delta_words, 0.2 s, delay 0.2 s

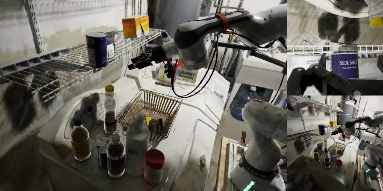R -43 308 755, -90 42 7, -10 -5 -99, 88. Camera 632, 3 53 85, 100 -6 0

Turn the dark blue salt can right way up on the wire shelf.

R left 55 up 46 away 19 tipaway 3 ccw 5 tipleft 21
